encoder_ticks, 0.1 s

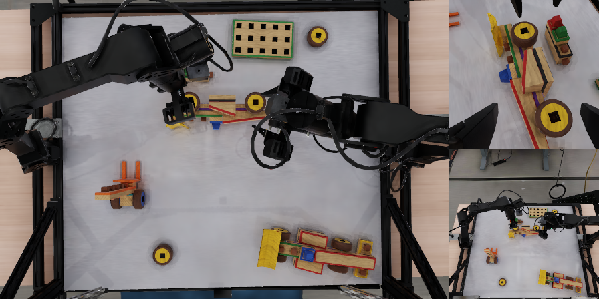R joints -10 78 59 -28 6 3, 83 -90 176, 21 64 -74, 96 -28 3, 65. L joints 24 113 99 -70 6 11, 142 83 129, -5 -17 -98, 97 21 -9, 66. Camera 0 -11 858, 0 0 -100, -1 -100 0
1934,2936,2716,1725,2111,2084,65,2320,3332,3179,1254,2119,2170,66

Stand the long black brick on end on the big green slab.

1934,2936,2716,1725,2111,2084,66,2480,3176,2884,1554,2286,2364,52
